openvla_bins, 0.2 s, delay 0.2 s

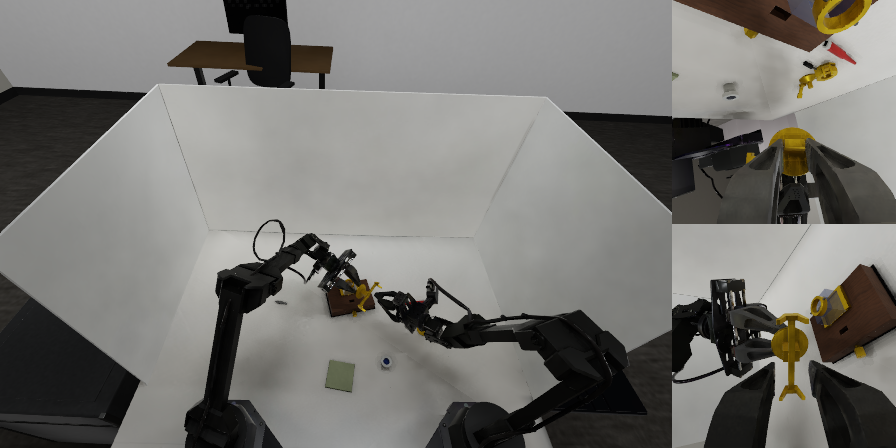R 128 218 860, -68 -23 69, 38 70 61, 29. L 63 198 909, 69 69 20, 59 -71 39, 18. Camera 943, 3 -70 -72

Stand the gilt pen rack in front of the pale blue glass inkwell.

128 128 128 128 128 128 112 128 128 128 128 128 128 15
